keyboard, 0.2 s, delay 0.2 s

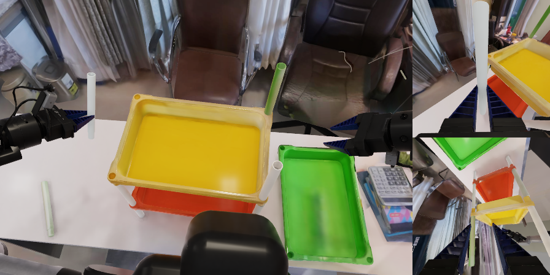R 320 707 393, -55 77 32, -50 0 -86, 51. L -362 769 508, 67 42 61, 70 -10 -71, 22. Camera 1204, -1 87 49, 100 1 0

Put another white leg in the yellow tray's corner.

L> d37 r30 w24 i6 e4 l5 x22
